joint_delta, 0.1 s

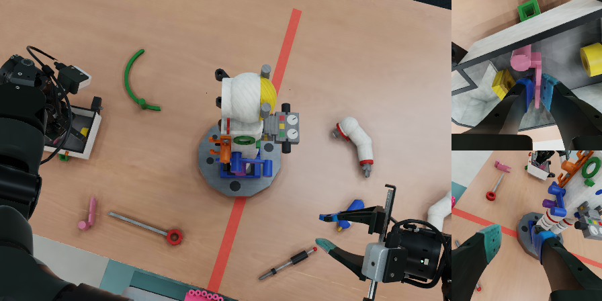R joints 15 63 -45 78 -21 31 69, 208 -144 203, 3 95 -31, 90 11 43, 27. L joints -41 -31 15 22 -14 -39 60, 285 357 39, -6 3 -100, -32 -95 -1, 3. Camera 60 -38 912, 30 9 -95, 28 -96 0

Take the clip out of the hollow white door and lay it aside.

R500500500500500500500501 L497503499496500500498497
